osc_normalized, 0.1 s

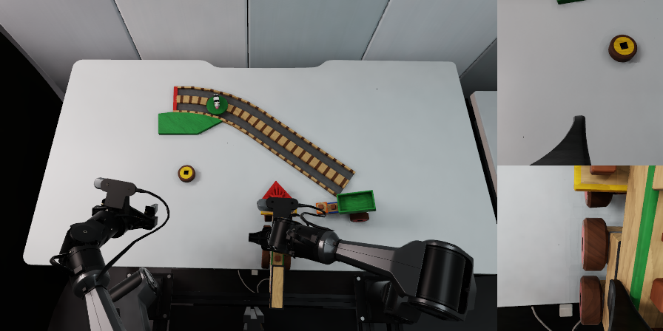R 131 -32 102, 14 -2 -99, -5 -100 2, 31. L 195 311 172, 56 -10 -82, -17 -99 1, 74. Camera -5 37 954, 37 1 -93, 2 -100 0

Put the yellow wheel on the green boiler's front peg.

[0.003, 0.004, 0.037, 0.004, -0.002, 0.002, 0.70, 0.000, 0.000, 0.000, 0.000, 0.000, 0.000, -0.49]
